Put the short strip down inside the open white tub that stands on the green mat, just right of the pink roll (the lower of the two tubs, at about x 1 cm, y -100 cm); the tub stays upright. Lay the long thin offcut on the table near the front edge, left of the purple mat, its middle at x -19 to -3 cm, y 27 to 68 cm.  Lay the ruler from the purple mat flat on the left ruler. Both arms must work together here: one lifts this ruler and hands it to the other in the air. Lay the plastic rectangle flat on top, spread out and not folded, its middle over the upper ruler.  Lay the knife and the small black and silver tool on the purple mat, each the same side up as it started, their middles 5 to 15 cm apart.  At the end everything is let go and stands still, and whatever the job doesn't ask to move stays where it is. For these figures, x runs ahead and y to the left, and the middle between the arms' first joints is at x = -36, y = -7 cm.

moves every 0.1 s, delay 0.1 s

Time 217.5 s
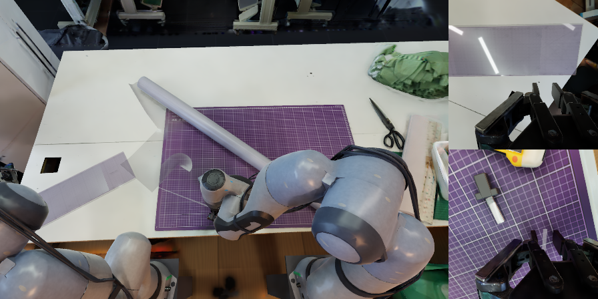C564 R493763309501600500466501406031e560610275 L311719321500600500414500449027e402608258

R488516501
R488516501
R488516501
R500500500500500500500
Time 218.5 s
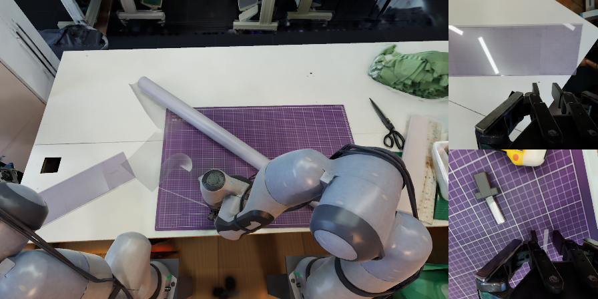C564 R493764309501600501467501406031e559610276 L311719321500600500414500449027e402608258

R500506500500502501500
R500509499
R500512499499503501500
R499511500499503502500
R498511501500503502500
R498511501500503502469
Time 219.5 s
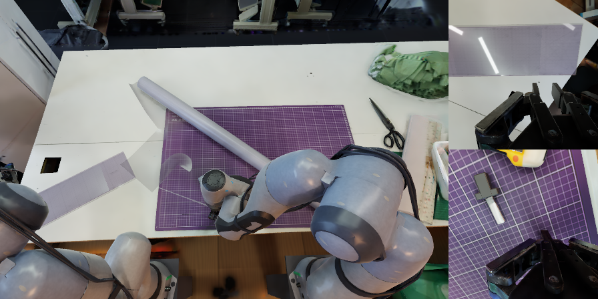C564 R494763309501600501467501406000e560610276 L311719321500600500414500449027e402608258

R499500500500500500514
R499500500500500500514
hold
hold
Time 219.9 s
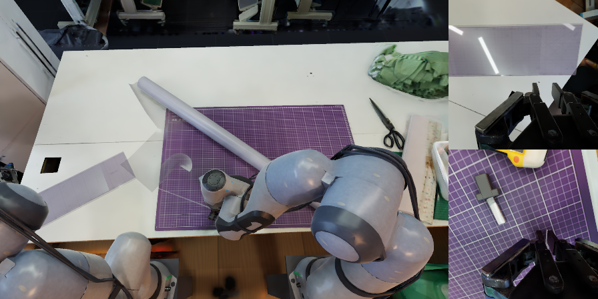C564 R494763309501600501467501406014e560610276 L311719321500600500414500449027e402608258

hold
R499503499
R498506499499501501500
R498507499
R498509499499502501500
R498512499499503501500
R497513500499503502500
R497513500499503502500
R497512499499503502500
R497512499499503501486
R497512499499503501486
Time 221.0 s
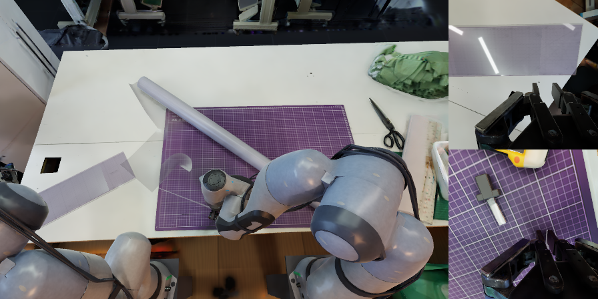C564 R494763309501600501466501406014e560610276 L311719321500600500414500449027e402608258

R497512498499502501486
R498512498
R498512498
R498512498
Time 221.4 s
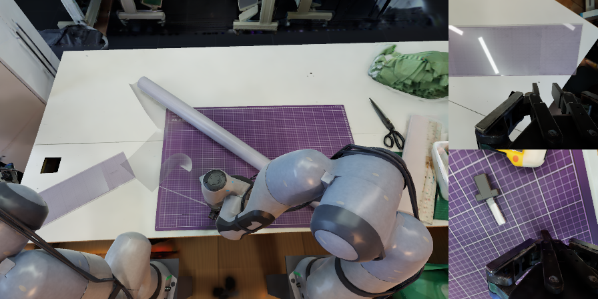C564 R494764309500600501465501406000e560610276 L311719321500600500414500449027e402608258

R498511498
R498511498
R498511498
R498511498
R498511498
R498511498
R498511498
R498511498
R498511498
R498511498
R498511498
R498511498
R498511498
R498506498
R499500499
R499495499
R499489499
R496487501499500500514
R494486502499499500505
R491487505500499500522
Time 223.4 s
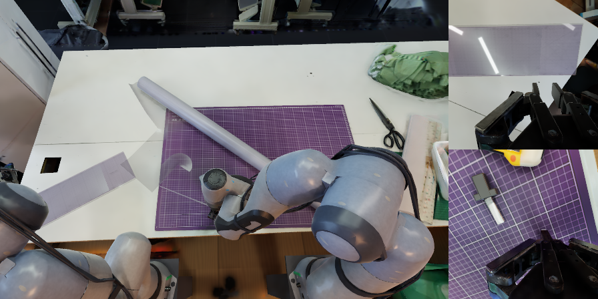C564 R493762309500600500464500407013e560610275 L311719321500600500414500449027e402608258

R487490507500499500510
R488493506500499500517
R491495504
R493496502
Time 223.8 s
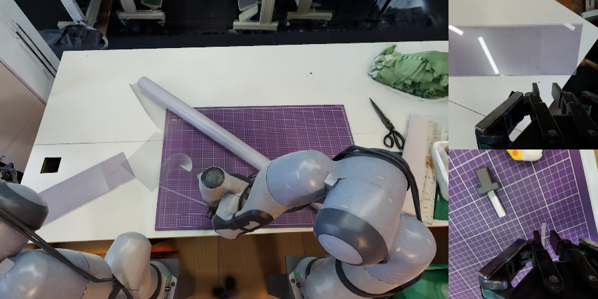C564 R491760310500600501465501406022e560609275 L311719321500600500414500449027e402608258

R494497501
R494497501
R494497501
R495498501
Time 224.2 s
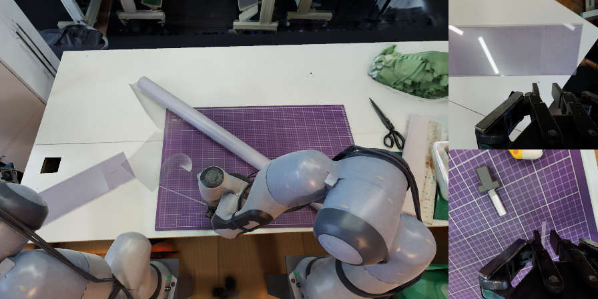C564 R491760310500600501465501406022e560609274 L311719321500600500414500449027e402608258

R496499500
R497500500
hold
hold
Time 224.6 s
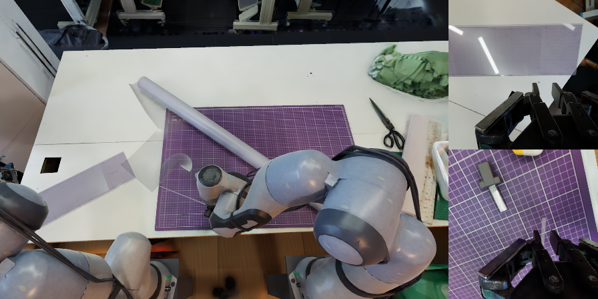C564 R490759311500600501465501406022e560609274 L311719321500600500414500449027e402608258

R500502499
R500502499
R500502499
R499502499
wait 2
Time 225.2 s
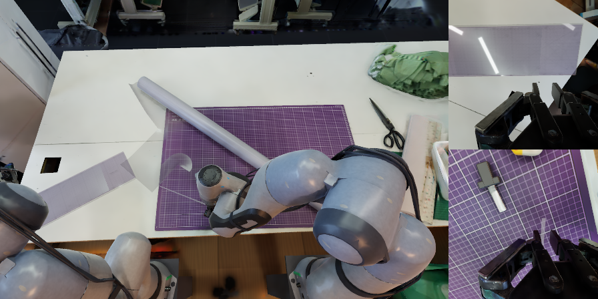C564 R490760310500600500465500406022e560610275 L311719321500600500414500449027e402608258

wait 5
R499502500
R498504500
R497506501
R496508502500501500500
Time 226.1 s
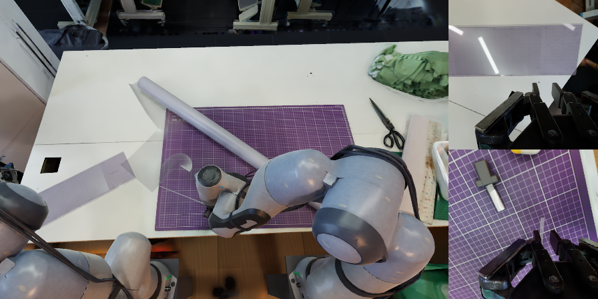C564 R489760310500600500466500406022e560610275 L311719321500600500414500449027e402608258

R497507502
R497507503
R498506503
R499505503
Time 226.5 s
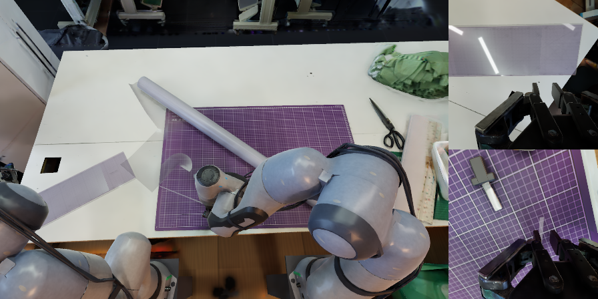C564 R489762310500600498466498406022e559611277 L311719321500600500414500449027e402608258

R499504503
R499504503
R499504503
R499505503
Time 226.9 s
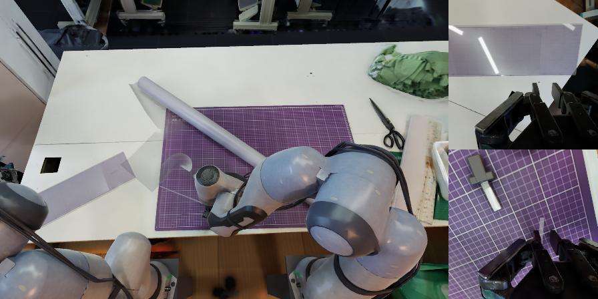C564 R488763310500600498466498406022e558612278 L311719321500600500414500449027e402608258

R499505503502502500500
R499505503
R499505503
R499506503
